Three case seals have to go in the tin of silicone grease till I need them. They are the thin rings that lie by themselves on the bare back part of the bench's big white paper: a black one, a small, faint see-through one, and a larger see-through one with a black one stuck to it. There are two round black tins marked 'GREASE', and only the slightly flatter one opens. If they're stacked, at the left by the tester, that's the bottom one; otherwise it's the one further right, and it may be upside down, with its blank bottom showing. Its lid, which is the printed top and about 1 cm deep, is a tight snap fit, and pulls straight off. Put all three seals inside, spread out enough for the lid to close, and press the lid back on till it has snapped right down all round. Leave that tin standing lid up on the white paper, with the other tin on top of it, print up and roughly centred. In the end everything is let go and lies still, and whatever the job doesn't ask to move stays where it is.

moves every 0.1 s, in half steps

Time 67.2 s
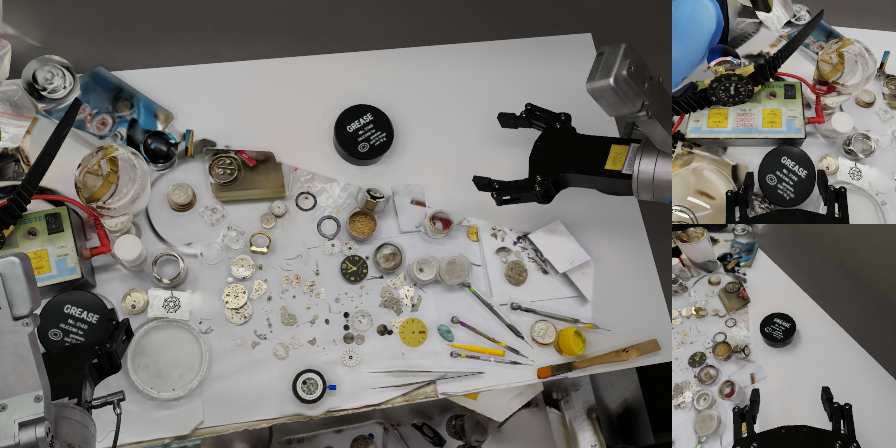C573 R560659318427561531540501592069e659580249 L459669273482577561596500528070e445610158

L499508507
L498508512
L499508514
L498508512
L499504507499502502460
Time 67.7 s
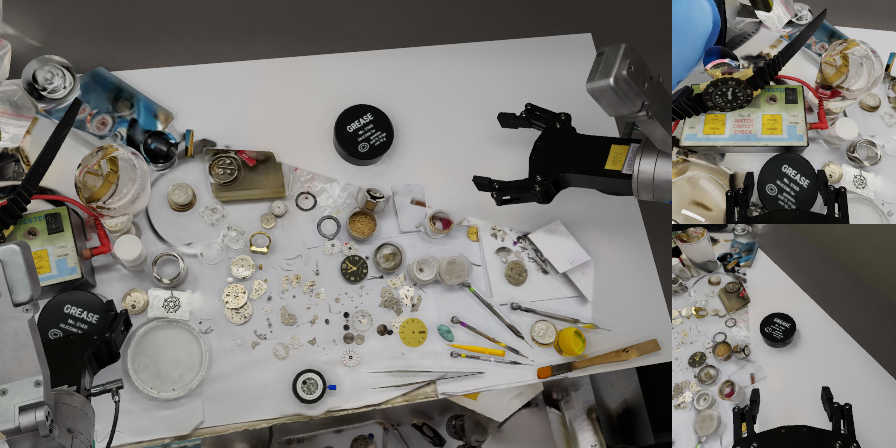C573 R560659318427561531540501592069e659580249 L459671275482577561596500528064e446611160

L500502503499502502460
L502500501500500500460
L502500501500500500460
L502500501500500500460
L503502503500500500460
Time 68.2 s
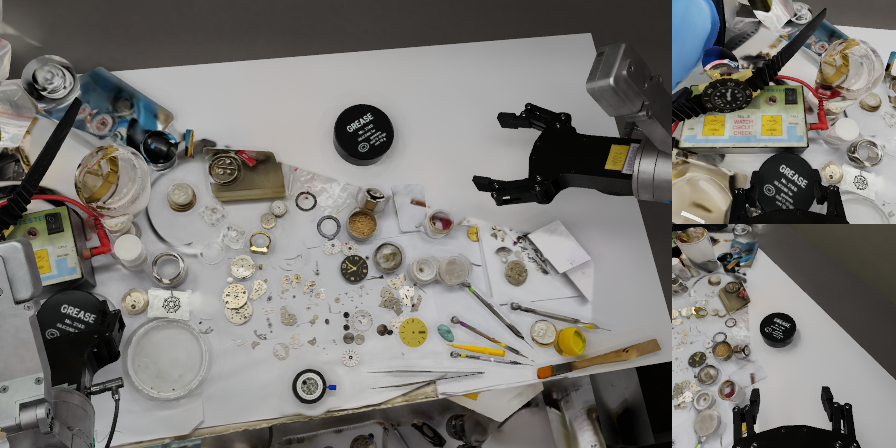C573 R560659318427561531540501592069e659580249 L459671276482577561596501528057e446610160

L502500501
hold
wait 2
L504464488
L509428479
L532426495503506500490
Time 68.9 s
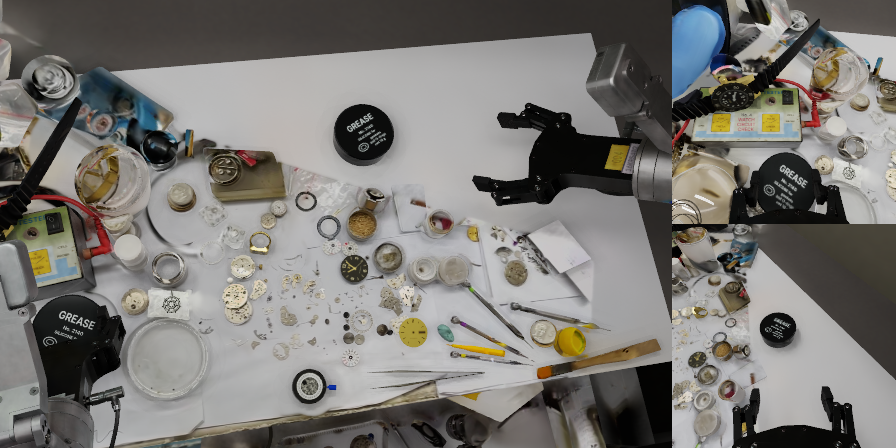C573 R560659318427561531540501592069e659580249 L461663273482578560596501527057e445609160

L555444511503510500490
L572468522501510498490
L574480529503510500490
L575488528501512498490
L547492518500508500490
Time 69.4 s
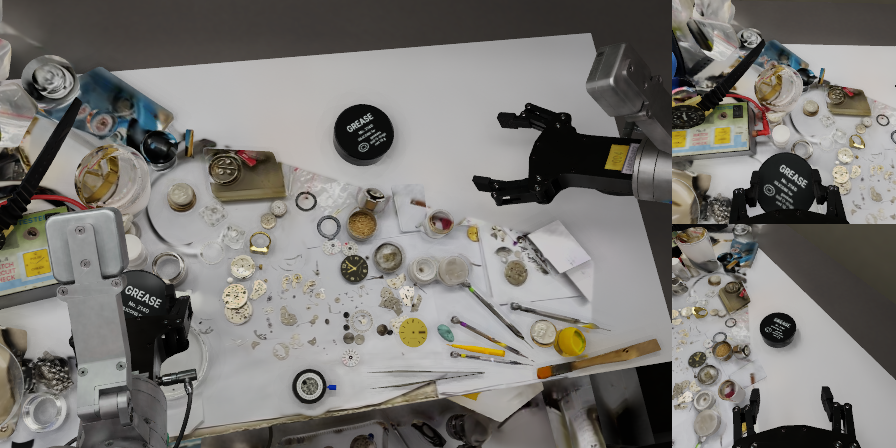C573 R560659318427561531540501592069e659580249 L477657278487577562598501519057e449613167

L545492521500506500490e526522529
L557494528498508499490e534526538
L569490535501510496490
L541494523
L538498526500504500490
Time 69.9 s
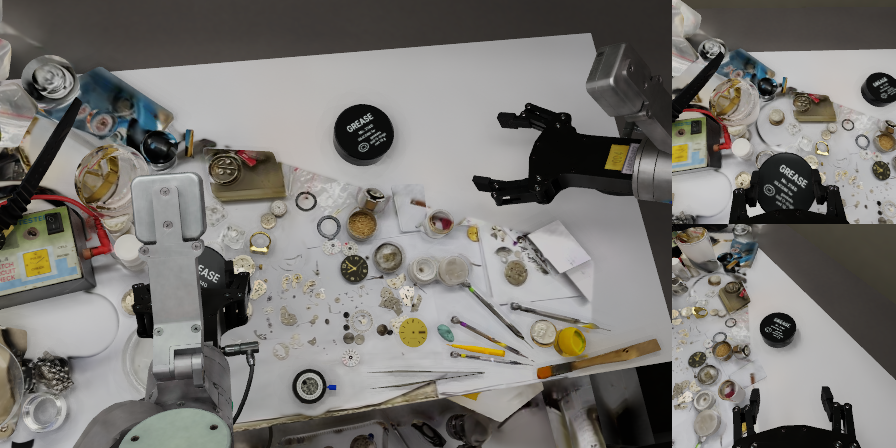C573 R560659318427561531540501592069e659580249 L489655284491578563599500513057e456617176

L548500536500504503490
L564496544500508500490
L559500548500506500490
L552502553501504498490
L552504553501504498490
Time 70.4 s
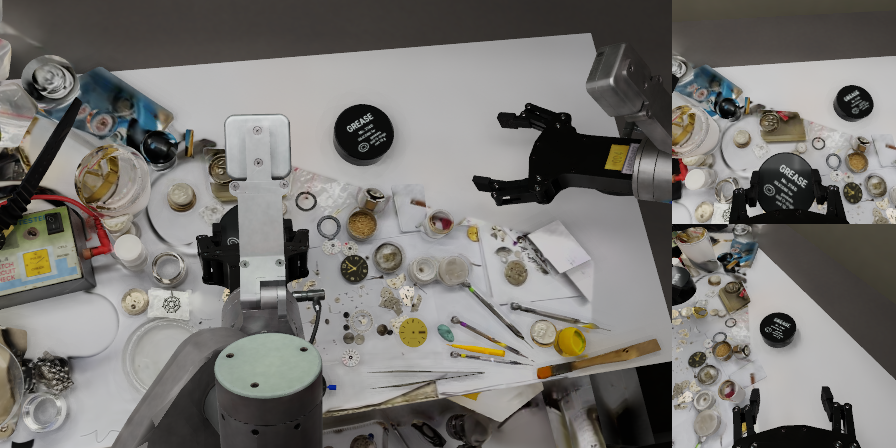C573 R560659318427561531540501592069e659580249 L503656296494577563600501509057e464619189

L532500534
L534502535500502500490
L539506547500502500490
L550504556500504500490
L531502535
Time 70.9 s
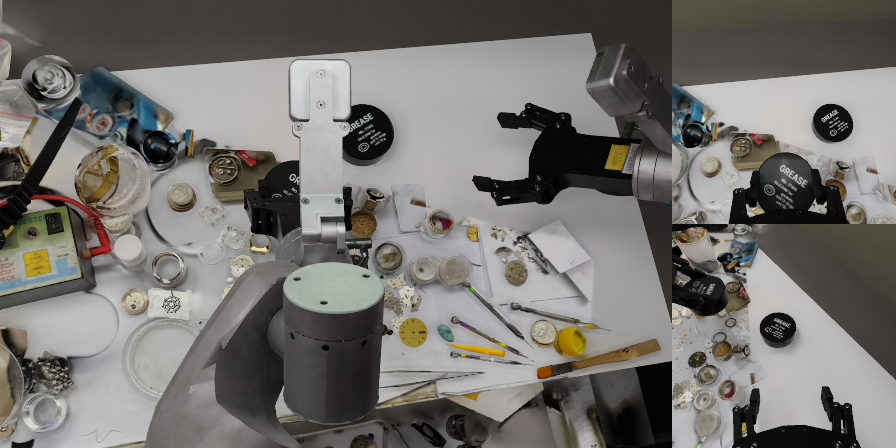C573 R560659318427561531540501592069e659580249 L512657306495577563600501506057e473617199

L532500536
L541504548500502500490
L552504557501504498490
L529502537
L529502534500502500490
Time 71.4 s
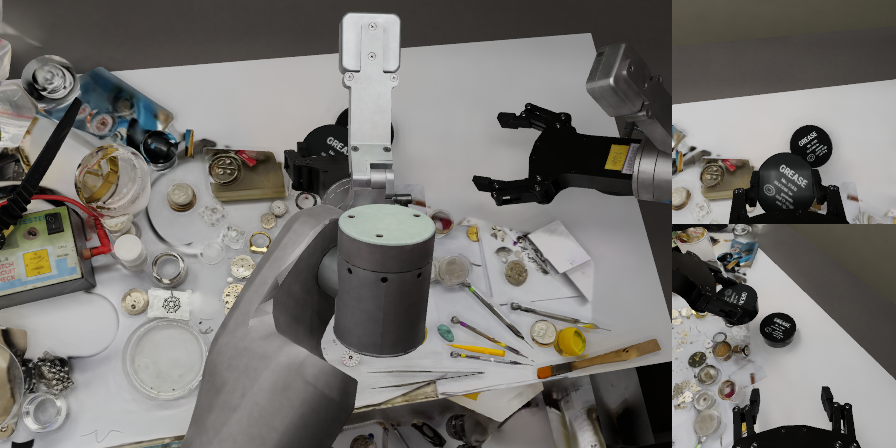C573 R560659318427561531540501592069e659580249 L521658316497577563600500504057e481613208

L536504545e533466542
L542502547500504500490e536462545
L531500538
L517510529
L511518522
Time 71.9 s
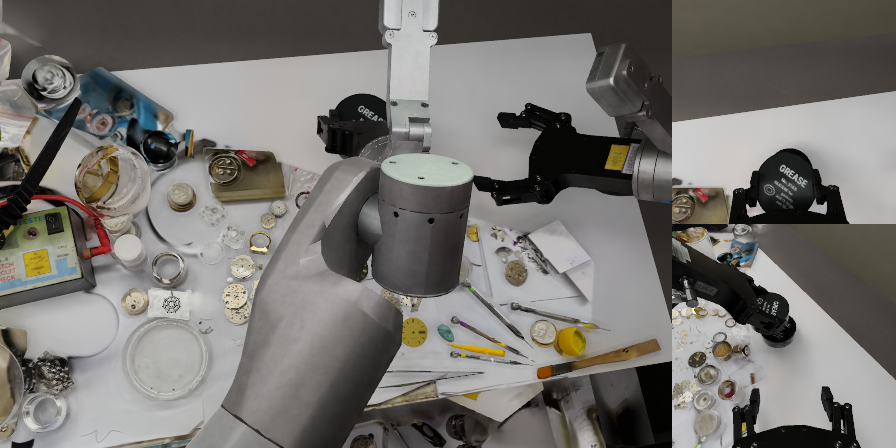C573 R560659318427561531540501592069e659580249 L529660326499577563600500502057e488607216

L506520515
L506514512
L507512511e506482512
L505508509e503482513
L499508507
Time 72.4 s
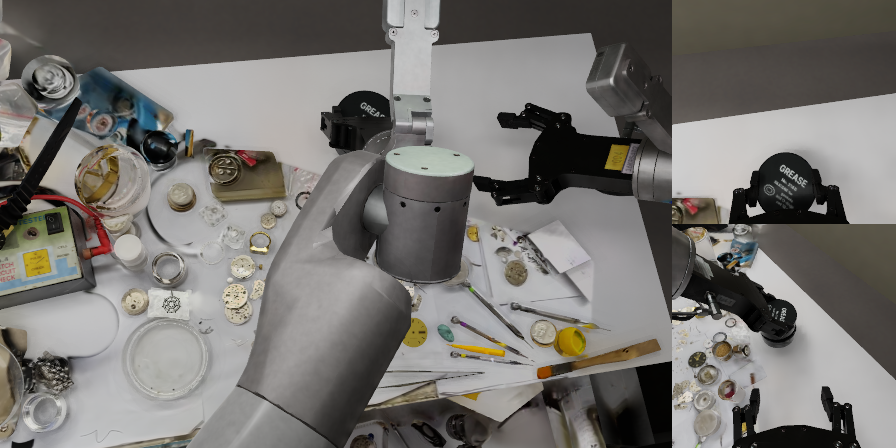C573 R560659318427561531540501592069e659580249 L530664328498577563600500502057e491604219

L502512504
L500514503
L500510503
L500504500
hold
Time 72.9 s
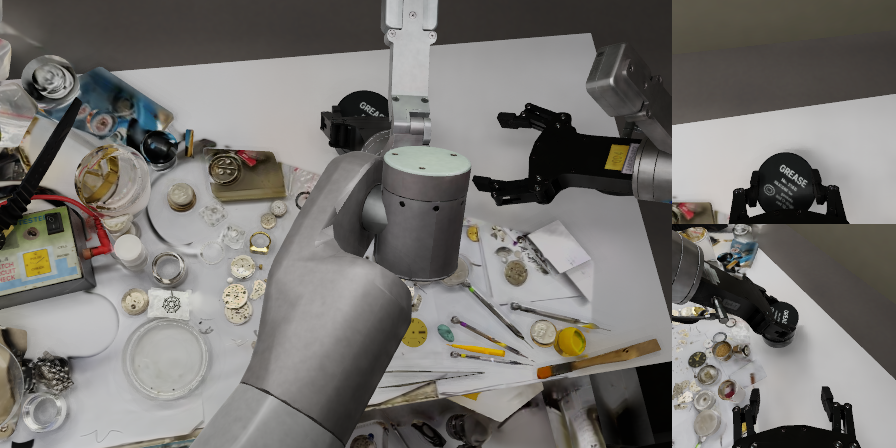C573 R560659318427561531540501592069e659580249 L530665329498577564600500502057e492604219

hold
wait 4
L500502500500500500514
L500502500500500500514
L500502500500502500512
hold
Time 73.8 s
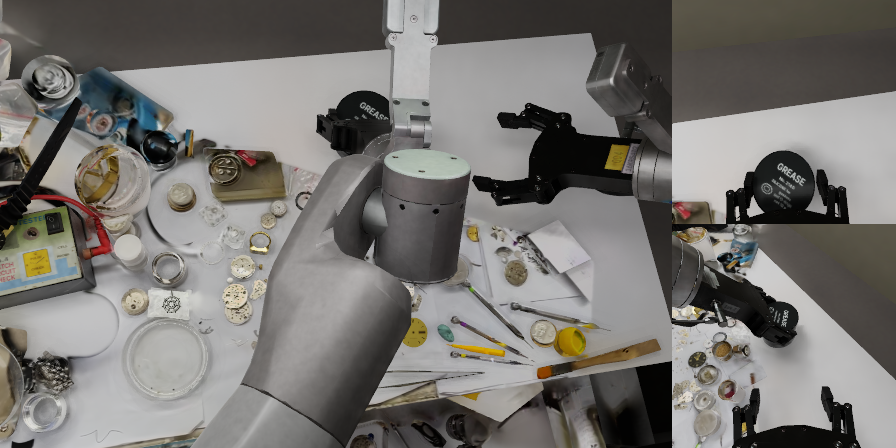C573 R560659318427561531540501592069e659580249 L531666329499577563600500502069e491605219

L496498502
hold
hold
L500478474
L502460447
L508442424
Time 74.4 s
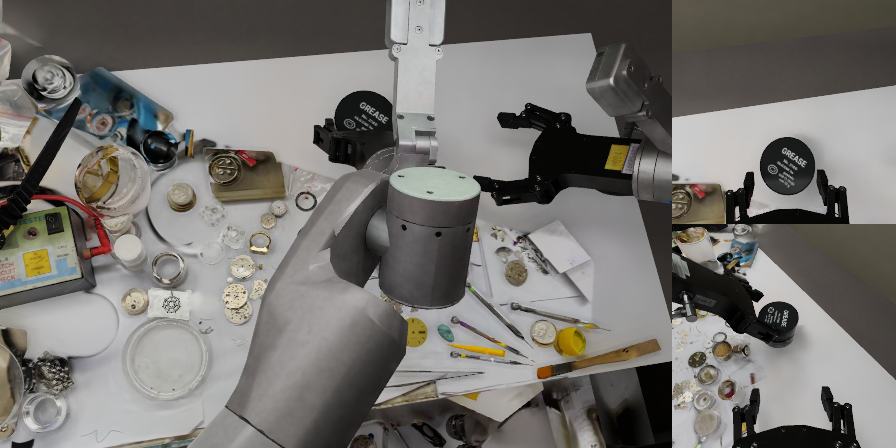C573 R560659318427561531540501592069e659580249 L529660322497577563600502502070e487607216

L508432411
L508456445
L507486485
hold
hold
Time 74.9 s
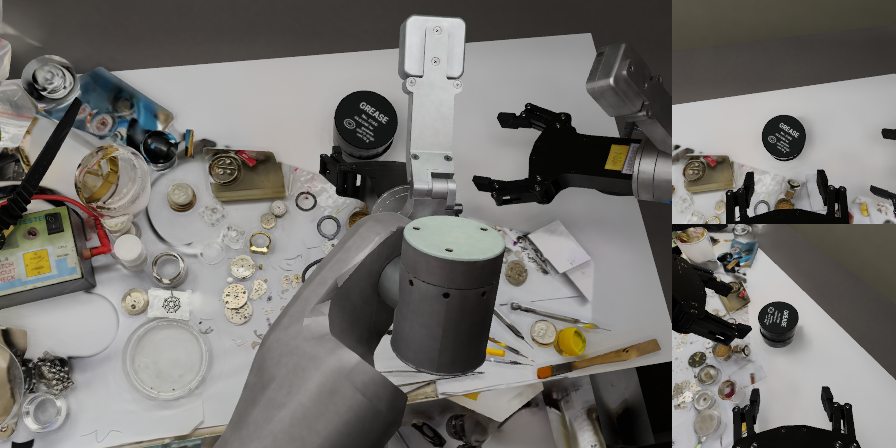C573 R560659318427561531540501592069e659580249 L530653313498577564600501502070e481611211

hold
hold
hold
hold
hold
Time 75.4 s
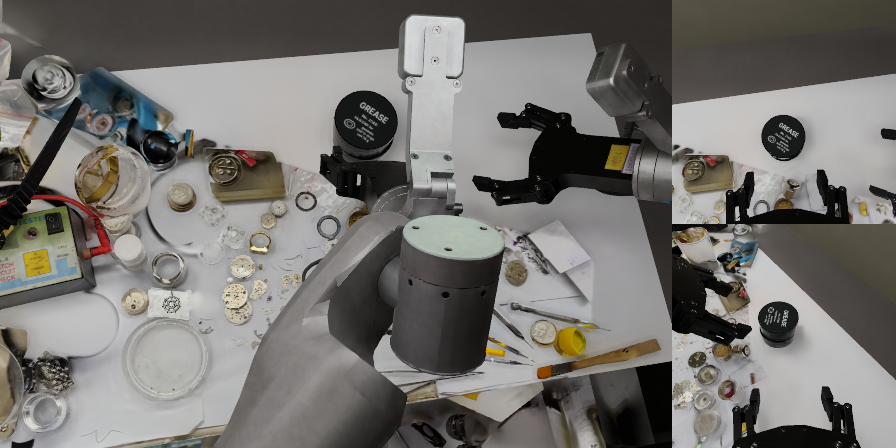C573 R560659318427561531540501592069e659580249 L530653313499577564600500502070e481611211

hold
hold
hold
hold
hold
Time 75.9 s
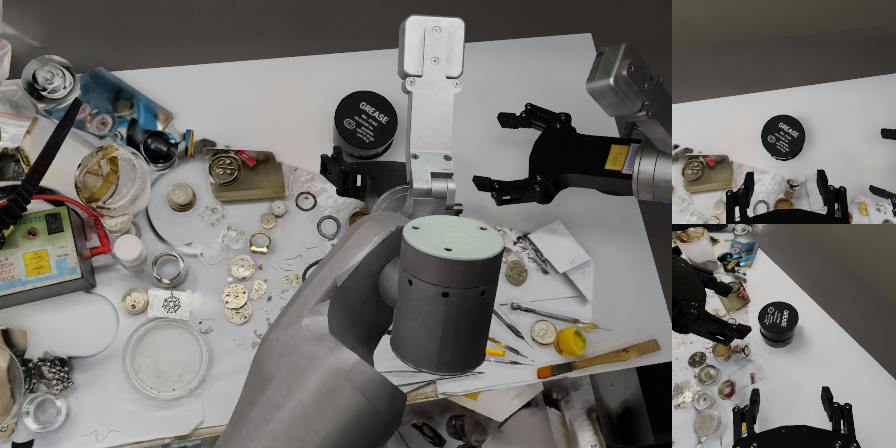C573 R560659318427561531540501592069e659580249 L530653313499577564600500502070e481611211

done
